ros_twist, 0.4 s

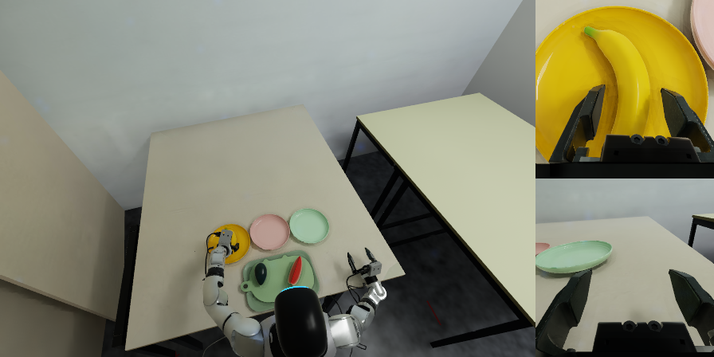R 310 -338 67, 98 19 11, 20 -98 -7, 82. L 421 225 34, 66 -21 -72, -29 -96 1, 60. Camera -94 65 1091, 65 -3 -76, -8 -100 -3

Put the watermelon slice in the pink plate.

right_twist: {linear: {x: 0.000, y: 0.000, z: 0.000}, angular: {x: 0.00, y: 0.00, z: 0.00}}
right_gripper: {position: 0.082}
left_twist: {linear: {x: 0.001, y: 0.001, z: 0.001}, angular: {x: 0.00, y: 0.01, z: 0.00}}
left_gripper: {position: 0.082}
